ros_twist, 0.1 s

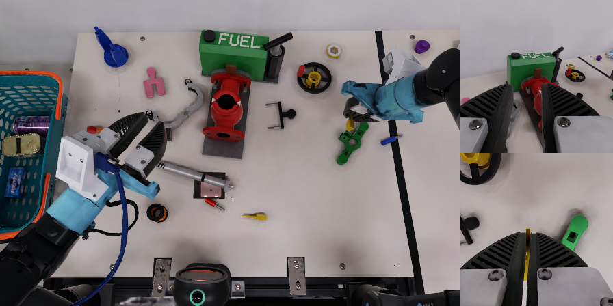R 380 -275 75, 19 24 -95, -25 -92 -29, 3. L 302 122 209, 84 -51 -20, -49 -86 13, 27. Camera 106 -15 709, 28 1 -96, 0 -100 -1

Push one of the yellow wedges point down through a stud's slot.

right_twist: {linear: {x: -0.034, y: 0.107, z: 0.004}, angular: {x: 0.18, y: 0.18, z: -0.36}}
right_gripper: {position: 0.000}
left_twist: {linear: {x: -0.005, y: -0.043, z: -0.018}, angular: {x: 0.19, y: -0.09, z: -0.24}}
left_gripper: {position: 0.027}
